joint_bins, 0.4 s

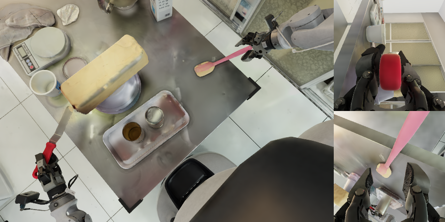R joints 99 -31 -138 -107 107 9 19, 330 -489 69, 48 23 -85, -87 -5 -50, 50. L joints 90 -46 -72 -99 -40 -16 7, 506 307 105, 98 -21 0, 0 1 100, 18. Camera 229 -2 796, 16 -15 -98, -68 -74 0

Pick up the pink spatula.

141 144 86 153 121 65 184 108 128 128 128 128 128 128 128 0
